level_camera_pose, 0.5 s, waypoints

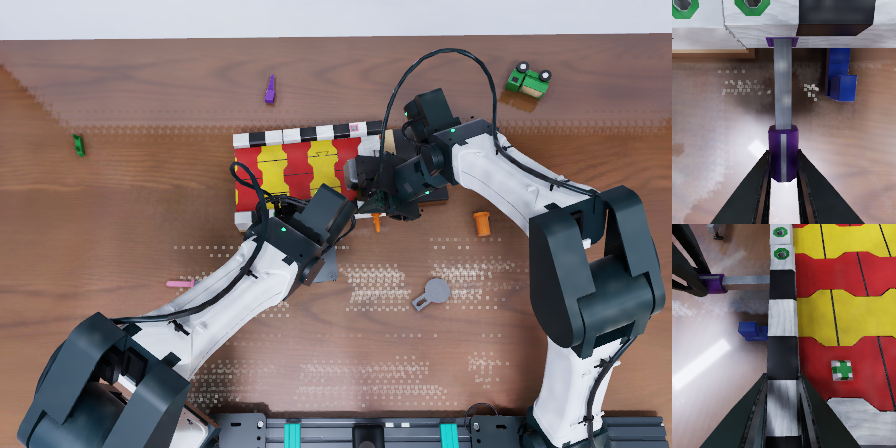R 27 730 311, -70 71 -7, -9 1 100, 22. L -68 746 215, -3 97 26, 100 0 10, 19. Camera 794, -2 93 35, 100 2 0
R507682328430571493491501600022 L483687304497597526600500510019

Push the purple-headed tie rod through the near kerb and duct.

R507682328430571493491501600000 L483687308497596527600501509000
